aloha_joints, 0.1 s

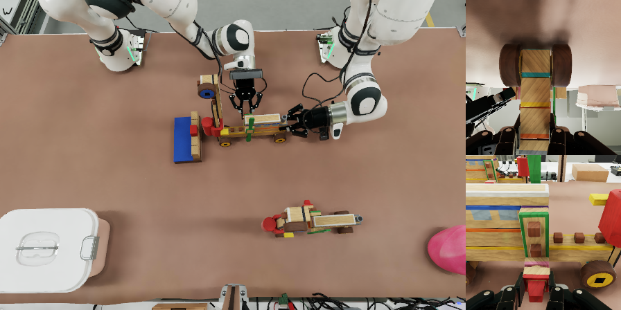R joints 44 47 36 -107 -104 104 140, 335 66 62, 87 5 -49, 7 -100 3, 32. L joints -32 25 18 -143 -106 102 -14, 391 199 97, 5 -96 -26, 100 6 0, 32. Camera 830 28 933, -35 -2 -94, 0 100 -2
[-0.563, 0.444, 0.313, -2.502, -1.844, 1.784, -0.252, 0.36, 0.775, 0.821, 0.636, -1.875, -1.820, 1.815, 2.438, 0.35]

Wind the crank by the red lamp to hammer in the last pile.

[-0.561, 0.454, 0.313, -2.498, -1.845, 1.778, -0.248, 0.00, 0.754, 0.779, 0.637, -1.937, -1.819, 1.828, 2.461, 0.00]
